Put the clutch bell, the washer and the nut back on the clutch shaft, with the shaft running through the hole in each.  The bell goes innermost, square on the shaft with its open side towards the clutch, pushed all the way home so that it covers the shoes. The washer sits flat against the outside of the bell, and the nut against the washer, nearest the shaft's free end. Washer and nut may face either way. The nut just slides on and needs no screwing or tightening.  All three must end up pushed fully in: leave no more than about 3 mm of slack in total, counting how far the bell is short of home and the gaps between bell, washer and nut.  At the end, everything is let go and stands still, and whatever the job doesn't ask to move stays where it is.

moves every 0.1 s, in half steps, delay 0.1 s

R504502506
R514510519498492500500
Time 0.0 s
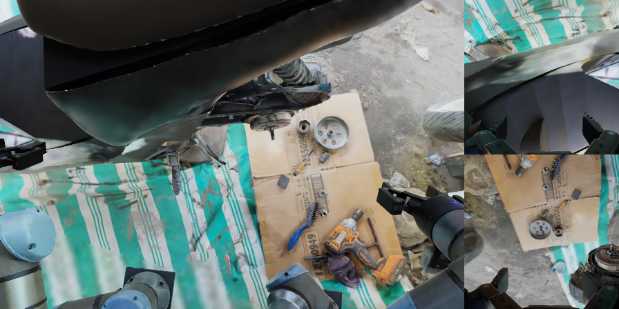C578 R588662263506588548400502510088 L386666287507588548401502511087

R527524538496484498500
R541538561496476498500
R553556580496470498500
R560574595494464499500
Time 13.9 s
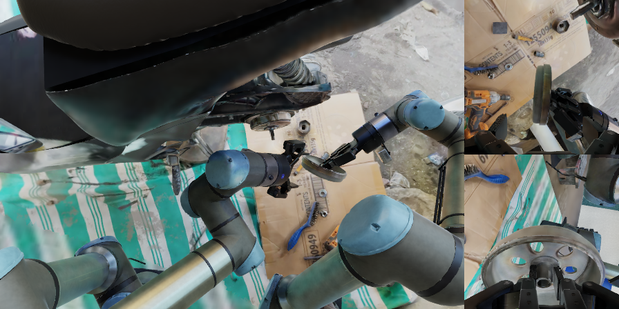C578 R567732283424540449479410461023 L548709279565575513530459586087

L541554509508510499500
L518524503504504500500
L504506502
hold
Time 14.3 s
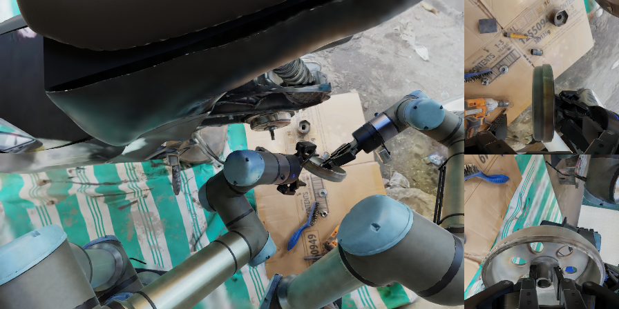C578 R567732283424540449479410461023 L555718281566574512535456583087

hold
hold
L502508502498500500477
L504514502498500500477
L504516504498500500478
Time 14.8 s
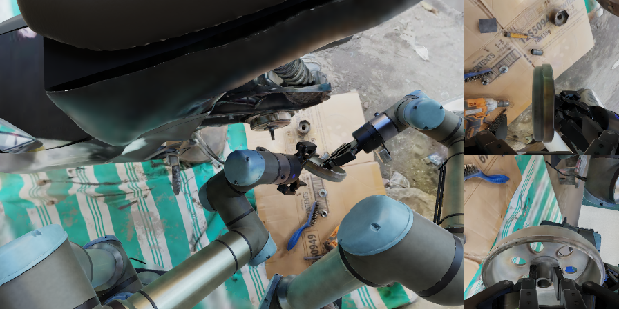C578 R567732283424540449479410461023 L555719281566574512535456583079

L504514504500500500494
L502510502
L504508502500500500487
L506508501500500500487
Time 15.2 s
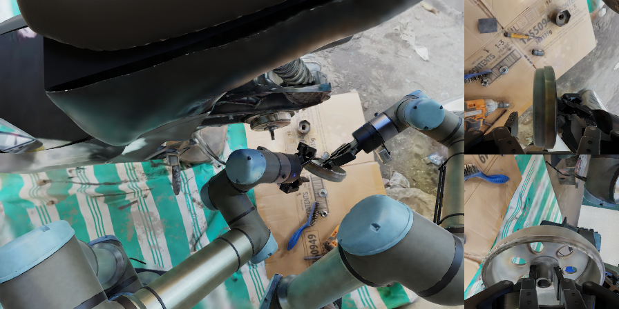C578 R567732283424540449479410461023 L556721281566574511535457583065

L508510501500500500487
L508508501
L506508501
L506506501
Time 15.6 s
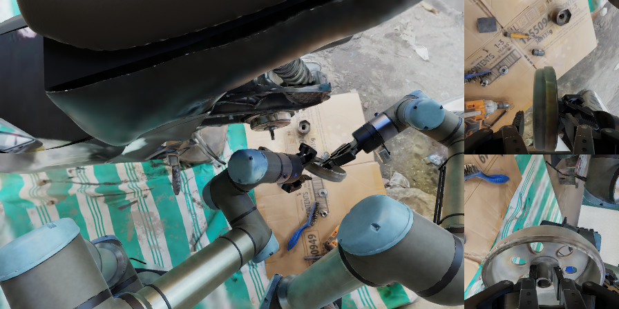C578 R567732283424540449479410461023 L557722281566574511535457583052

L506506501
L506504501
L504504500
L504504500
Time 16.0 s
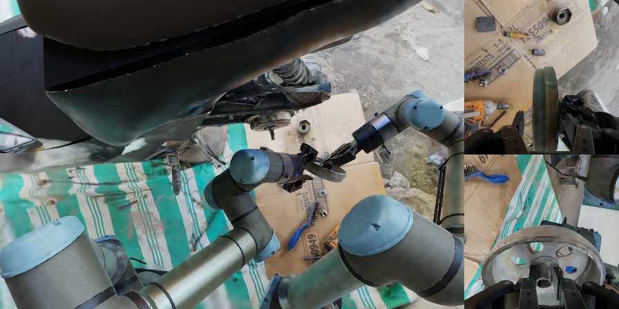C578 R567732283424540449479410461023 L558723282566574511535457583052

L504504500
L504506502
L504504502
L504506502
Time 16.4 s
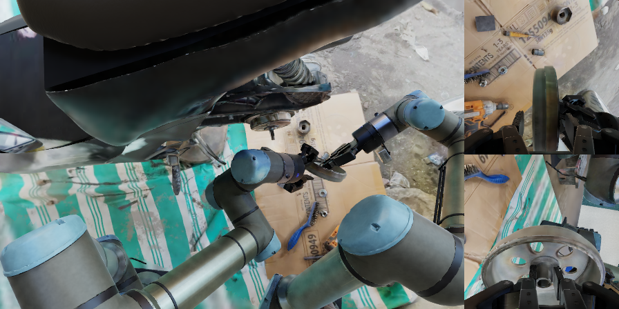C578 R567732283424540449479410461023 L558724282566574511535457583052

L504504500
L504504500
L504504502
L502504502
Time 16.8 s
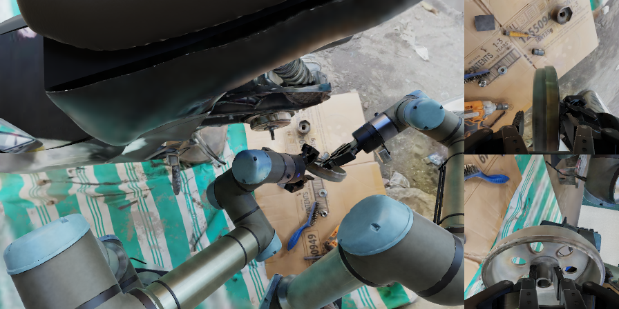C578 R567732283424540449479410461023 L559725282566574511535457583052

L502502502500500500494
L500500500500500500494
L500502500500500500460
L500502500500500500460
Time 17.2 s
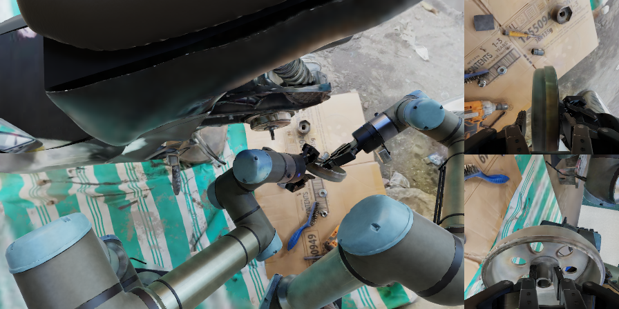C578 R567732283424540449479410461023 L559725282566574511535457583046

L500502500500500500460
L500502500500500500467
L500502500500500500467
L500502500500500500467
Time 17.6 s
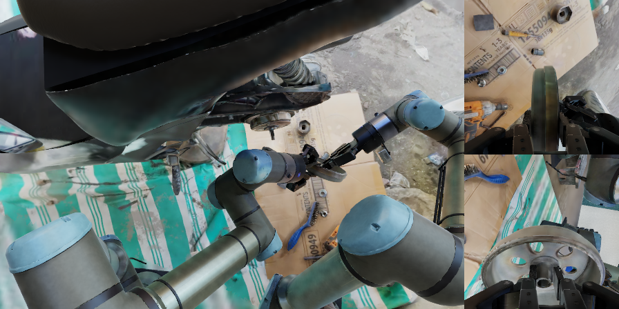C578 R567732283424540449479410461023 L560725282566574511535456583033

R500500500500500500524
R500500500500500500524
R500500500500500500524
R502500500500500500514
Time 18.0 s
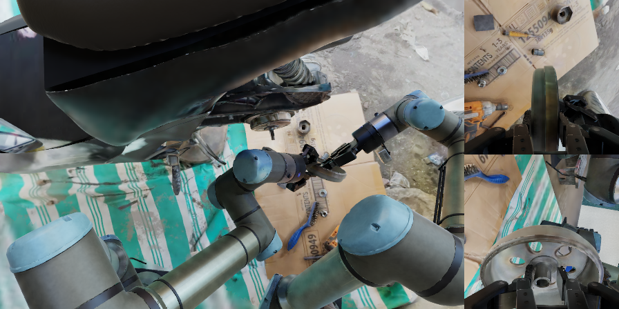C578 R567732283424540449479410461038 L560725282566574511535457583033

hold
hold
hold
R501494516498508500500
R501480558492528501500
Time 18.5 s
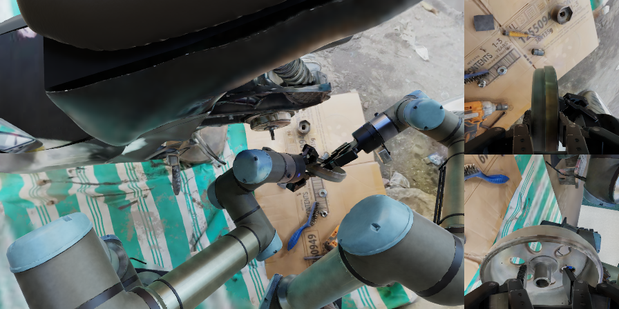C578 R567732284424540449479410461046 L560725282566574511535457583033

R505460610482552503500
R516448641476566506500
R525446638477564508500
R524460598484546505500
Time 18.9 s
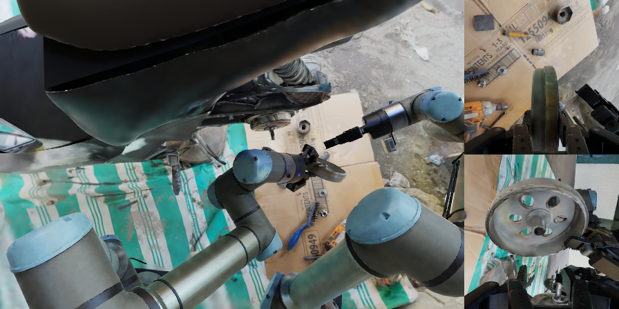C578 R568725303410534472472406479046 L560725282566574511535457583033

R514482547492522503500
R503496512
hold
hold
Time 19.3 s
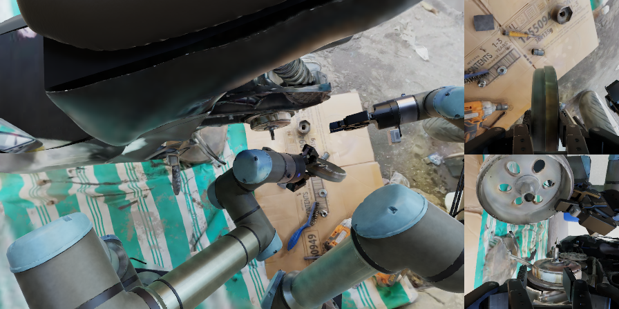C578 R571721312406531484471405488046 L560725282566574511535457583033

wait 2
L498500502498498502490
L495502508495492506490
L489502517491484513490
L482500524488476519490
L472498528486470525490
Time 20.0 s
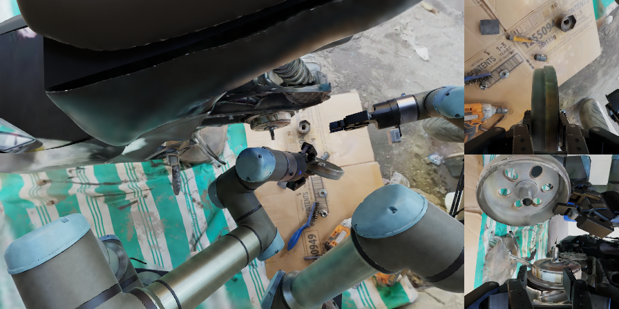C578 R571721312406531484471405488046 L558726284561578512531462587033

L460496531484464529490
L452490530487460531490
L442484529487458533490
L436476523489458535490
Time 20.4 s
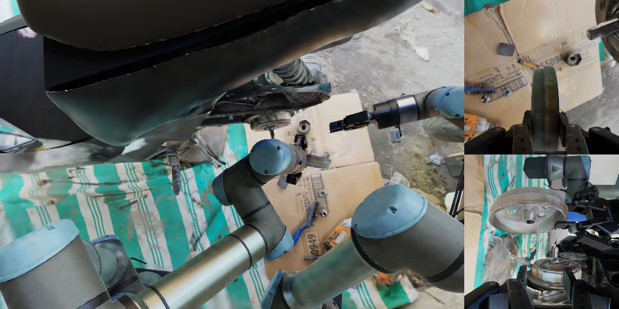C578 R571721312406531484471405488046 L550725289541590516516475596033

L430470522493460535490
L429464518496462530490
L433464514498468526490
L441466509500472522490
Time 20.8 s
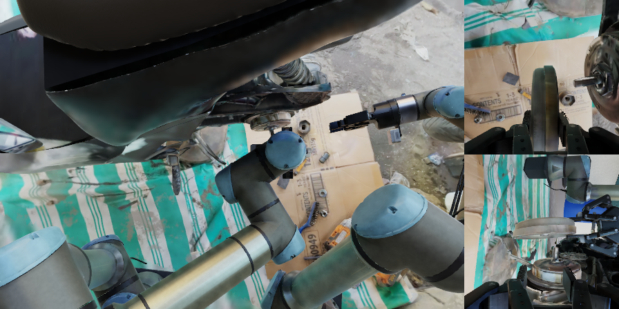C578 R571721312406531484471405488046 L537720293517597520496481598033

L452472506499480518490
L470480504501486512490
L488490503500494506490
L498496502
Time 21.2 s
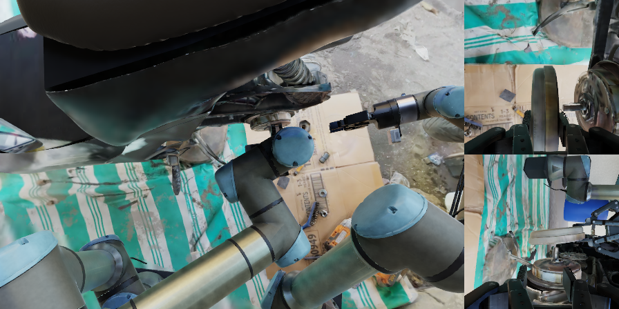C578 R571721312406531484471405488046 L529716294504598521486480597033

hold
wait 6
L499502506
L499502514
L497504518
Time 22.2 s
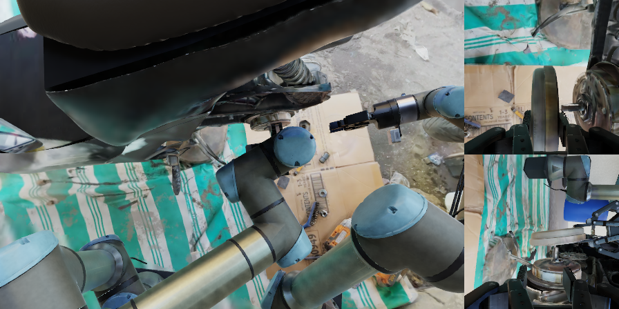C578 R571721312406531484471405488046 L529715294504598521485480597033

L499502514
L499500512
L499498512
L499500512
